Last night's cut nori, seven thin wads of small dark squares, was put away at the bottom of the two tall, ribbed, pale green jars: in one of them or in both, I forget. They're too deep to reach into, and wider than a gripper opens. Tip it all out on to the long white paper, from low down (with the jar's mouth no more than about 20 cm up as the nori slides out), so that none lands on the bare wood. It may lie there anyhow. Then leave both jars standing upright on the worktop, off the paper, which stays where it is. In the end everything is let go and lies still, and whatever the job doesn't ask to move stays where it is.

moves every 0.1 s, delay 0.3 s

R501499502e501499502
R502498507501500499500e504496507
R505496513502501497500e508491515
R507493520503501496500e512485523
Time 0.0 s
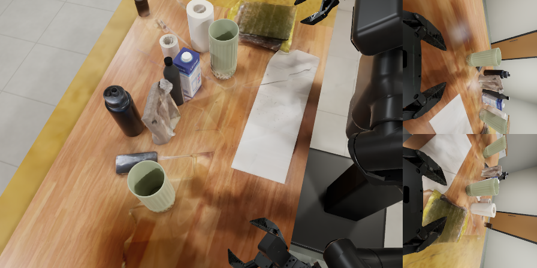C564 R578728487419558491488499599095e677706426 L512731282439560552566502575095e634697267

R507489526505500495500e514479531
R506485531506500494500e514473538
R503480532506500493500e513467543
R499476533507499493500e509462547
R492472531508498493500e504457550
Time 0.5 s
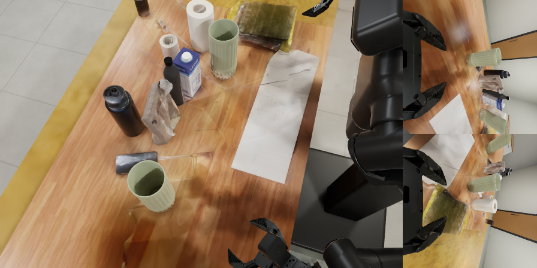C564 R581723498423563495489494599095e681698438 L512731282439560552566502575095e634697267

R485470528508497492500e498452552
R476468521508496492500e490448554
R466468514507495493500e481447553
R458470504506493493500e471447550
R451473493505491493500e462449547
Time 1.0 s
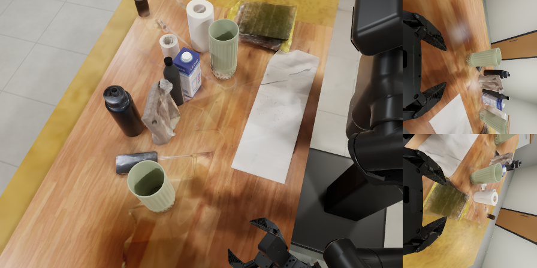C564 R576709513431572502486484598095e682678461 L512731282439560552566502575095e634697267

R445478480504490493500e453452542
R442484469503489493500e446456537
R442491457502488493500e440462530
R444498446500488493500e436469524
R448503437499487492500e433476517
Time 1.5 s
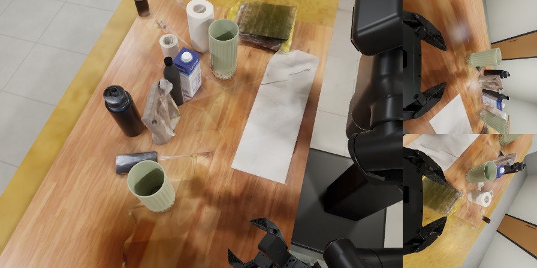C564 R551695508439579498470479593095e664655483 L512731282439560552566502575095e634697267

R454507432498487492500e433482511
R461509428497487493500e437488505
R470513427496488494500e441495500
R478515429496488494500e447499497
R485514435496489493500e452501494
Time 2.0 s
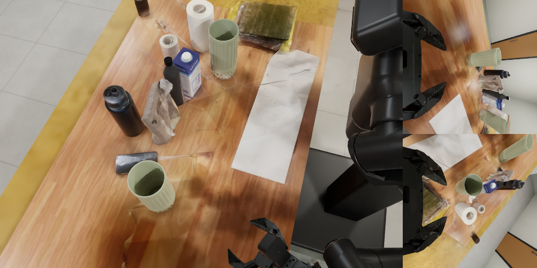C564 R525696479451586485450487586095e635643493 L512731282439560552566502575095e634697267

R490511443496491494500e459503493
R494509453496493496500e468504493
R497507465497495497500e477504494
R499505479499497497500e485502496
R500502491e493501498
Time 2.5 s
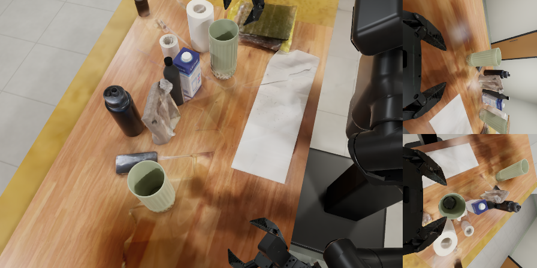C564 R517702449462588471436498577095e614642492 L512731282439560552566502575095e634697267

R500501497
hold
hold
hold
hold
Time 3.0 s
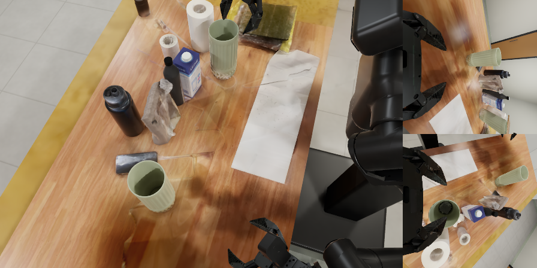C564 R516703444465589469434500575095e608643491 L512731282439560552566502575095e634697267

R500506499499500500460
R499512498499500500460
R500516499500500500460
R500516499500500500466
R500510500500500500482
R500509501501500500491
R499509502
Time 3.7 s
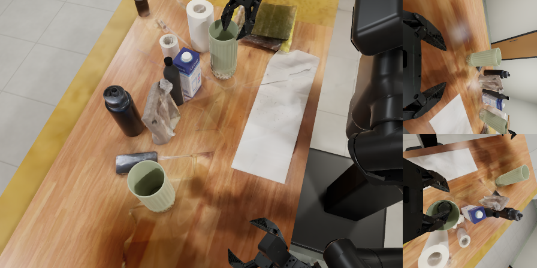C564 R516708443465588468434501575052e608645491 L512731282439560552566502575095e634697267

R500511501
R500511501
R500510502e502498500
R500509502e502497500
R500505502
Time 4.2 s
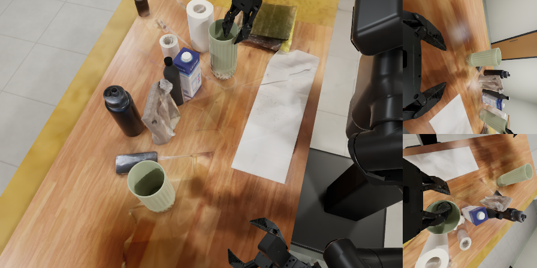C564 R516712443465588468434500575043e608646491 L512731282439560552566502575095e634697267

R500504500
R500504500
R500506500
R500506501
R500505501
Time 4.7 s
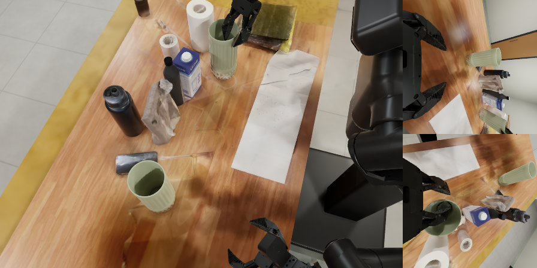C564 R516715443465588469434500575043e609646491 L512731282439560552566502575095e634697267

R500505502
R500505502
R500505502
R499504502
R499505502
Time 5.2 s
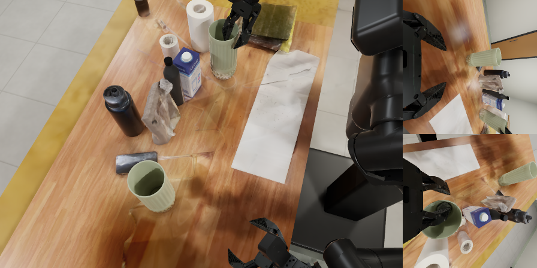C564 R516717443465588468434501575043e609647491 L512731282439560552566502575095e634697267

R500505502
R500505502
R499504502
R499505502
R499504502
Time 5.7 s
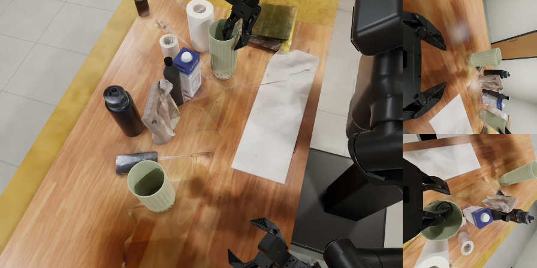C564 R516719443465588468434501575043e609648491 L512731282439560552566502575095e634697267

R500502501
hold
hold
hold
R500500501500500500460
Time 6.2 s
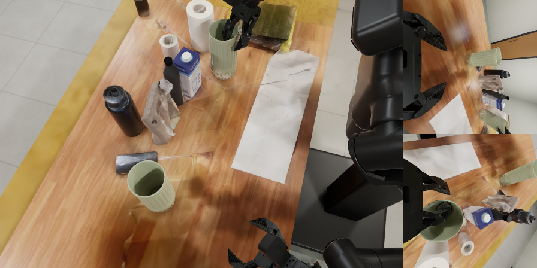C564 R516720443465588469434500575043e609648491 L512731282439560552566502575095e634697267

R500500501500500500460
R500500501500500500466
R500500501500500500485
R500501499500500500491
R500501499500500500491
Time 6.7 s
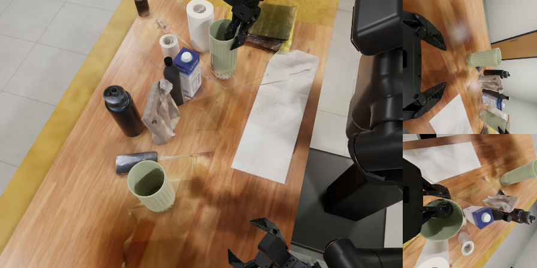C564 R515720443465588469434500575010e609648491 L512731282439560552566502575095e634697267

R500500500500500500491
R500497500
R500495500
R500487499
R499479499
R496465499
R494455499
R493452499
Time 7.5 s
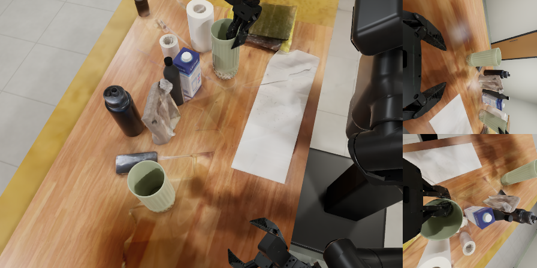C564 R517718443467589469434502575010e609647491 L512731282439560552566502575095e634697267

R492453500
R493469499
R494484499
R497494500
R497495500
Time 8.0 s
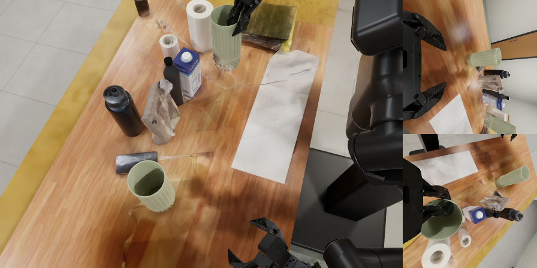C564 R517701443466589469434501575010e608641491 L512731282439560552566502575095e634697267

R497495500
R497495500
R497495500
R498497500
R499498500
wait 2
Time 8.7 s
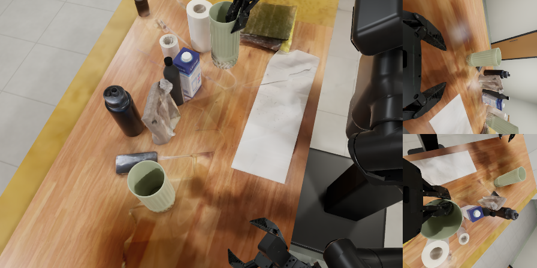C564 R516700443465588469434500575010e608641491 L512731282439560552566502575095e634697267

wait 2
R502502496499499500491e501500501
R507507487496498500491e507502503
R516514473492498501491e515504505
R526519462488499501491e524506507
R533519454483502499491e530508508
R537514450479506498491e534509507
R537507450477511496491e537510506
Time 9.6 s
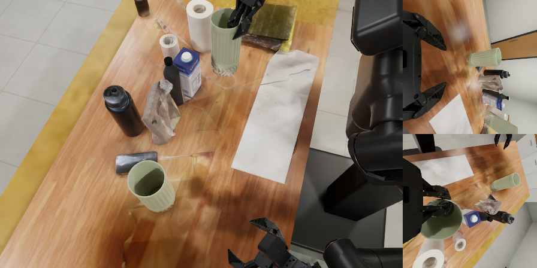C564 R520703432463583459432506573010e614642492 L512731282439560552566502575095e634697267

R535502456476516493491e538510504
R529499465477520491491e537510502
R524498475479522489491e535509501
R520499483482520488491e531507499
R516501490486516489491e523505499
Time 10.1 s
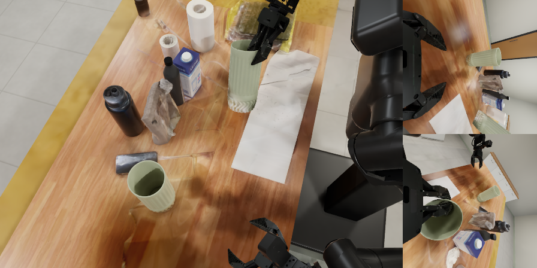C564 R534703408453563438451539578010e629646494 L512731282439560552566502575095e634697267

R511502495492510493491e515503499
R507502497496503497491e507501499
R504501497
R502500498
hold
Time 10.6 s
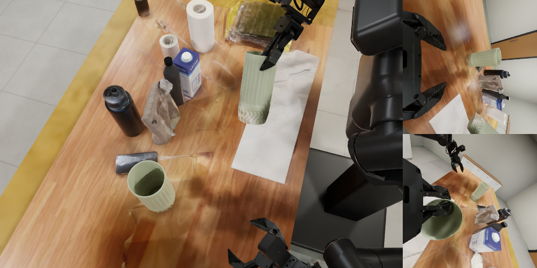C564 R539703403446558439476560577010e640648493 L512731282439560552566502575095e634697267

hold
hold
hold
hold
hold
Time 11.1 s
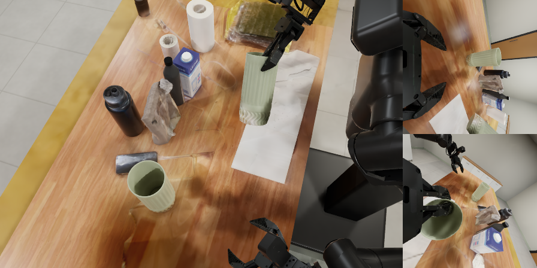C564 R540703403446557438476560576010e641649493 L512731282439560552566502575095e634697267

hold
R502503496493502498491
R505506492485505497491
R508510491482505496491
R510512491482504495491
R508512491482504494491
R508512492482504494491
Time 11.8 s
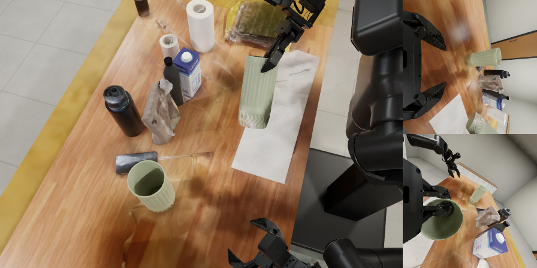C564 R540704400444546431480573565010e643650493 L512731282439560552566502575095e634697267

R508511491482503494491
R509512491482502494491
R509511490482502494491
R509510490481502494491
R509509489481501494491
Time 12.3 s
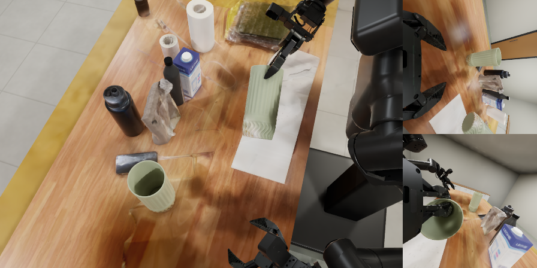C564 R543707396442525423488591539009e643653492 L512731282439560552566502575095e634697267

R508510489481500493491
R508510489481499493491
R508510489481499494491
R508509489481499495491
R509509489481499494491
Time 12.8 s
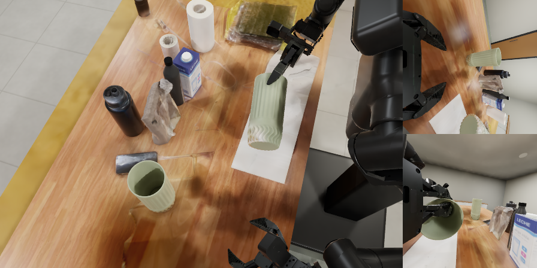C564 R545710393441503420495600506009e635659493 L512731282439560552566502575095e634697267

R508508489481498494491
R508507490481497495491
R508507489481497495491
R507507490481497495491
R507506490482497496491
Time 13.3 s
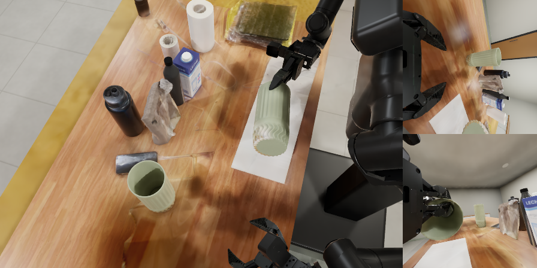C564 R547713389441479422501596473009e623668491 L512731282439560552566502575095e634697267

R506505491482497497491
R504502494484497497491
R502501496487497498491
R500497500489498498491
R500494501491498498491
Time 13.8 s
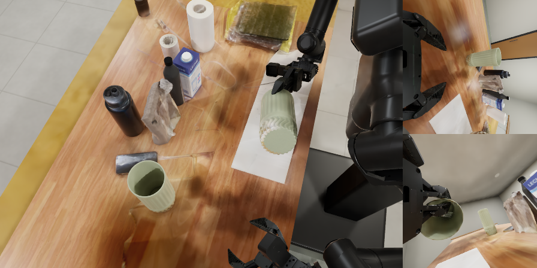C564 R550716387442458430506583445009e612679485 L512731282439560552566502575095e634697267

R500492502492498499491
R500492502493499499491
R500492501493499499491
R500492501493499499491
R500493501494499499491
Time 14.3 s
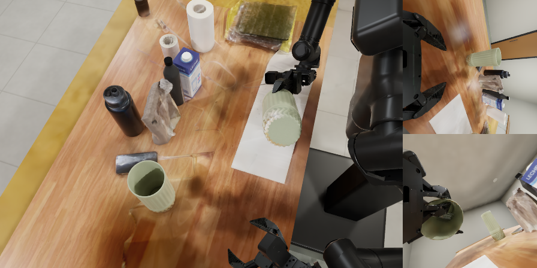C564 R550713388444449435508575434009e608683482 L512731282439560552566502575095e634697267

R500493501495499499491
R500493501495499499491
R499492501494499499491
R499492501494499500491
R500492501494499500491
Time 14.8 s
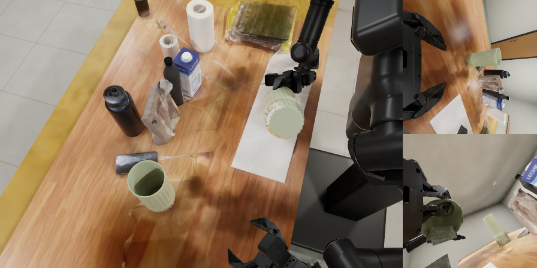C564 R550710389445443439508569428009e607684481 L512731282439560552566502575095e634697267

R500492501495499499491
R501493501495499499491
R500495501496499500491
R500497499
R500498498
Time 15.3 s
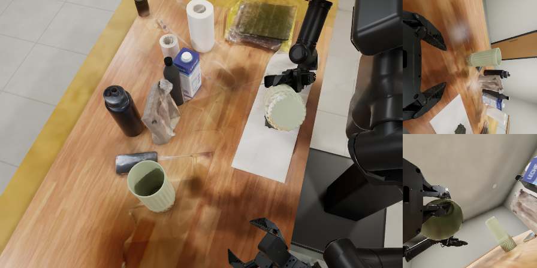C564 R550707391445439443508563423009e606685480 L512731282439560552566502575095e634697267

R501498498
R501498498
R501498499
hold
hold
hold
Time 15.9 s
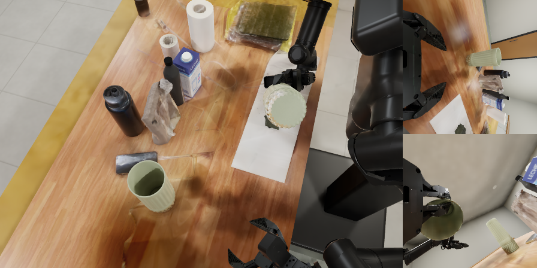C564 R550707391446438444509562422009e606684481 L512731282439560552566502575095e634697267

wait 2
R498498502508501500491
R497497504516502500491
R494495510519503500491
R493494510518503500491
R493493511518504502491
R493494510519504503491
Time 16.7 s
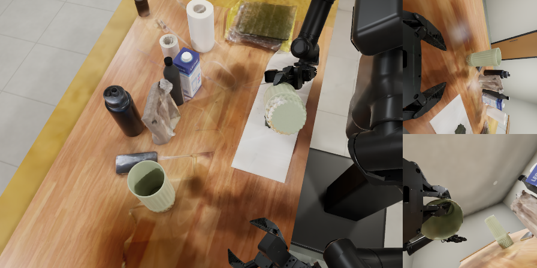C564 R550706390445449434510575434009e612678485 L512731282439560552566502575095e634697267

R494494510519503503491
R495493510518503503491
R494492510518503504491
R493492509519503504491
R493492510519502505491
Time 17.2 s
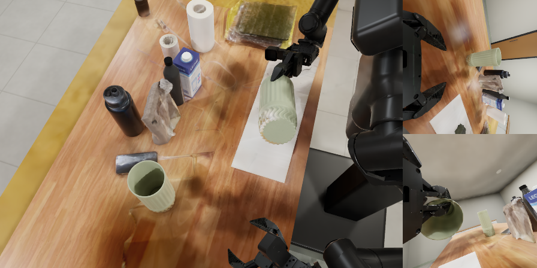C564 R547705394442473423506592462009e625665492 L512731282439560552566502575095e634697267

R494491510518502505491
R493491510518502505491
R493491509518501505491
R493492509518501505491
R493492509518500506491
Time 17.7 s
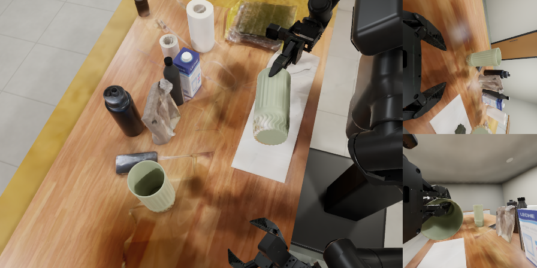C564 R546703397441497419501600496009e639656493 L512731282439560552566502575095e634697267

R493491509518500506491
R493491509519500505491
R493491509518499505491
R492491509518498506491
R492492509518498506491
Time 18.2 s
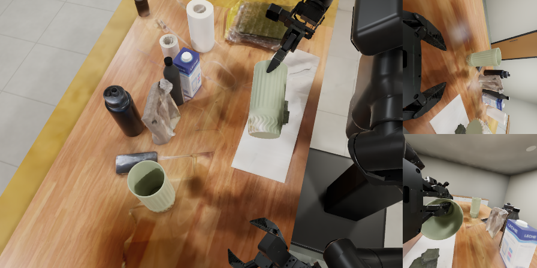C564 R544701400442522421496595530009e647652492 L512731282439560552566502575095e634697267

R492491508518498506491
R492491508518498505491
R492491509518497505491
R492490507517496505491
R491490507517496504491
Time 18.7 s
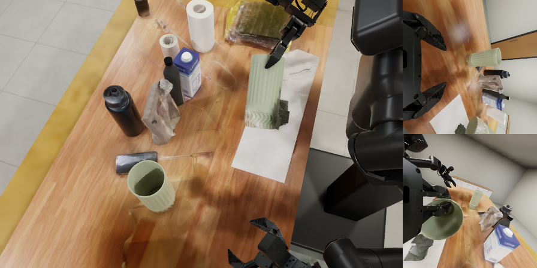C564 R542699403445544429487580559009e648650492 L512731282439560552566502575095e634697267

R491491507517496504491
R490491508517496504491
R492492506510498503491
R494493502503500502491
R496497502
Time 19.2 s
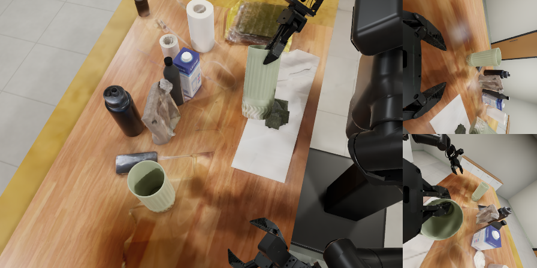C564 R541698407449563442478556580009e642647493 L512731282439560552566502575095e634697267

R496498502
R496497502
R496497503
R497498503
R498499502
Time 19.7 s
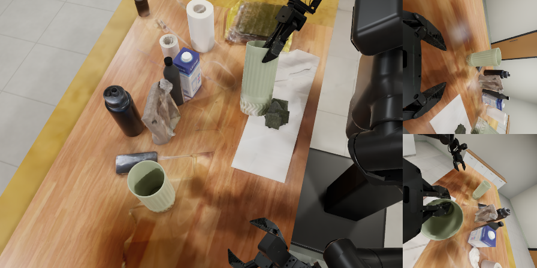C564 R540696406448564443476554581009e639646493 L512731282439560552566502575095e634697267

hold
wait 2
R498500501500499501491e500500500
R496502502502496503491e496499500
R492505504506492506491e490499501
R489508507509489507491e483498501
